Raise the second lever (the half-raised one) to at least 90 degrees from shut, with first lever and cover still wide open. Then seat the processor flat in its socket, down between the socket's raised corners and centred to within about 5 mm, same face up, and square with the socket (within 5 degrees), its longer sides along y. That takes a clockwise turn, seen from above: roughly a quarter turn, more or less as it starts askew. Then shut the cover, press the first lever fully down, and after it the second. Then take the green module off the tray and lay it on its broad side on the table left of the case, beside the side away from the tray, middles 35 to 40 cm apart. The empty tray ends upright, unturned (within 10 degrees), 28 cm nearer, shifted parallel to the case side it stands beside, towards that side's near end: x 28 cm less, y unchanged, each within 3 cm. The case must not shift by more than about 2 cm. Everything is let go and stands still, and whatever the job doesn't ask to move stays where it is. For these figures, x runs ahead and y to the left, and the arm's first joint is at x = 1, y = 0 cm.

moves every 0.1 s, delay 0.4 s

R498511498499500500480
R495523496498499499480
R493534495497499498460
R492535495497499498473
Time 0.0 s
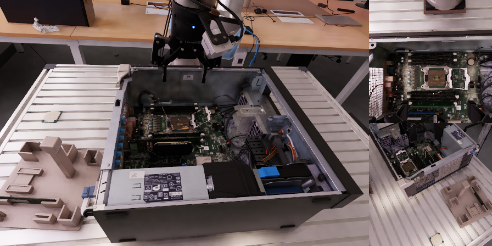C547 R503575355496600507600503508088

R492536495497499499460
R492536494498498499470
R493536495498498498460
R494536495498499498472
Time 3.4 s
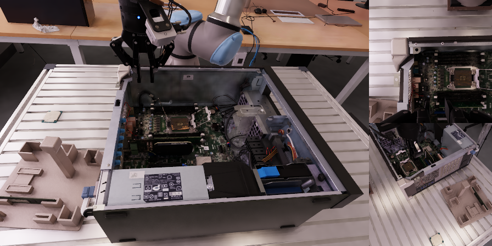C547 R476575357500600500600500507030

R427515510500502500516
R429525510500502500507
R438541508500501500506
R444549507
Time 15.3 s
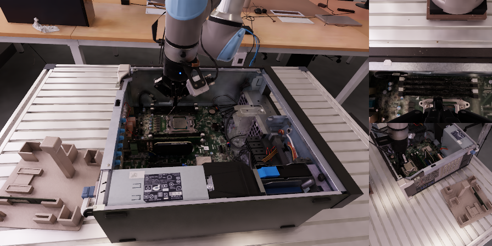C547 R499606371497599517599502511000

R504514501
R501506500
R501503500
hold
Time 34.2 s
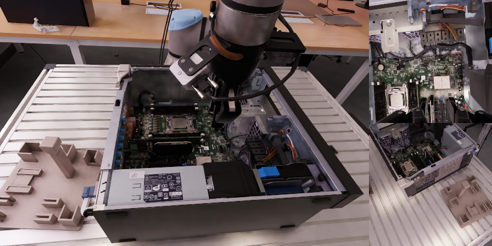C547 R517574326499599511503511401037

R421499492497501500500
R422499492497501500507
R422499492497501500500
R422501491497501500506
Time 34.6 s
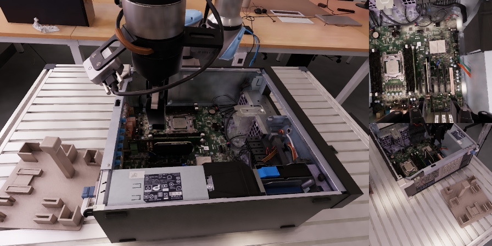C547 R488574323499600507501507400043

R422503491497501500500
R434515493498501500505
R446527495
R469531497
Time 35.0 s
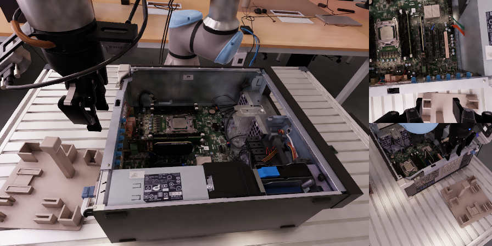C547 R460574320500600504500504400049

R482526498
R495514499
R498506500
hold
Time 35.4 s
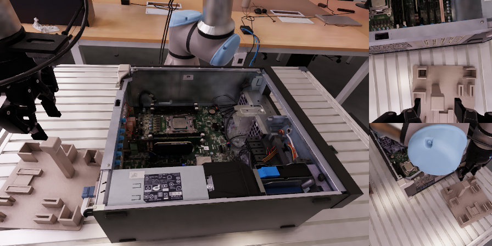C547 R437581318500600501499501400054

hold
R499511499499499500492
R498523498499499500492
R499529499499499500485
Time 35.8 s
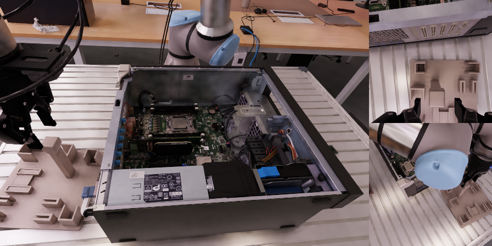C547 R434586318500600501499501400054

R500526500500500500492
R500515500500500500460
R500507500500500500461
R500500500500500500461
R500500500500500500473
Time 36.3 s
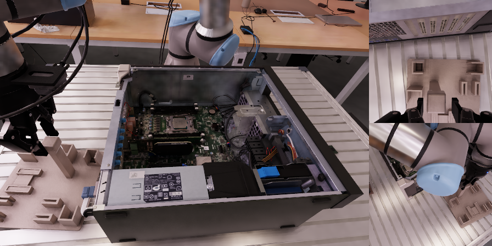C547 R434593317499600500500500400043

R500500500500500500473
R500500500500500500473
R499496506
R499492513
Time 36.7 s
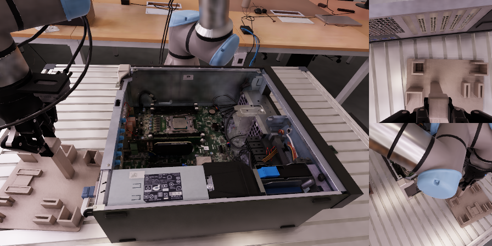C547 R434595317500600500500500400028

R496492535
R494495551
R492498565
R492498566
R492498568
R492498567
R493498567
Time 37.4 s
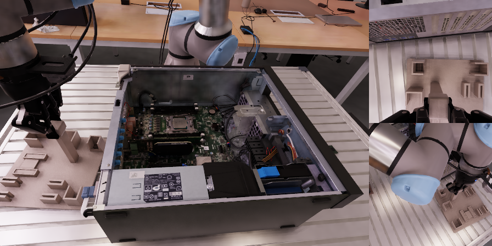C547 R432594331500600501500501400028

R493498568
R493498567
R493498565
R495500551
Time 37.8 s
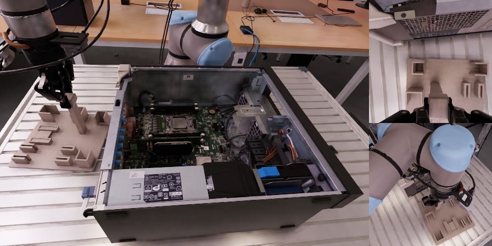C547 R430594356500600501500501400028

R496501540
R498504520
R499505510
R500504501500500500520
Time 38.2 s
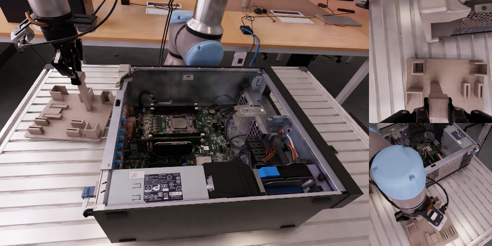C547 R427593379500600500500500400028

R500502501500500500520
R499500500500500500520
R499500500500500500514
hold
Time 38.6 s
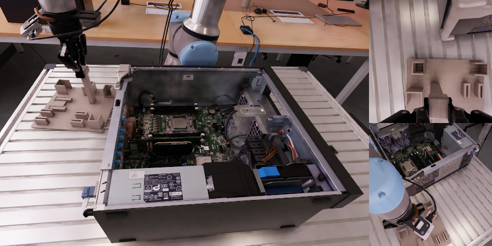C547 R427595387500600500500500400028

hold
hold
R500490500500500500505
R500482500500500500505
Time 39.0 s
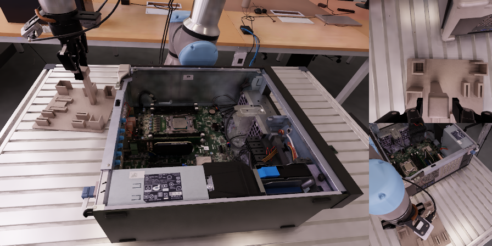C547 R427595387500600500500500400048

R500471500500500500511
R500467500500500500506
R500471500500500500508
R500478500
R500490500
R500495500
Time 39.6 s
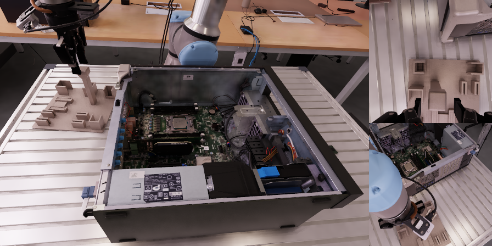C547 R427588387500600501500501400056

hold
hold
hold
hold
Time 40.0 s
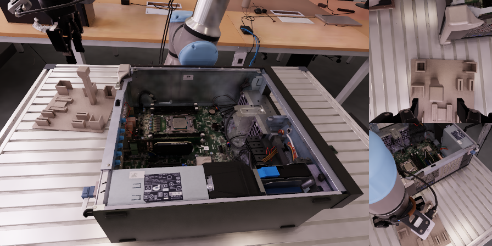C547 R426581387500600501500501400061

hold
hold
hold
hold
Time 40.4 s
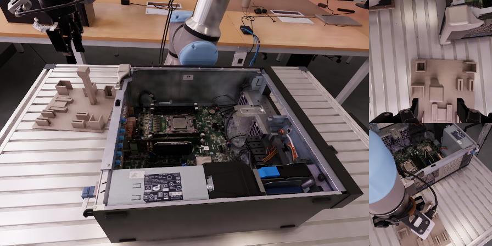C547 R427581387500600501500501400061

hold
hold
hold
hold
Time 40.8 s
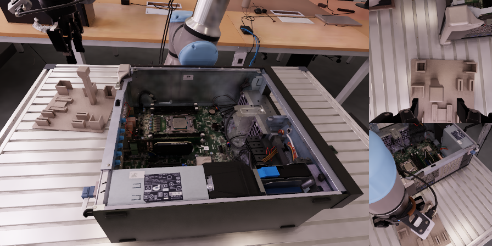C547 R427581387500600501500501400061

done
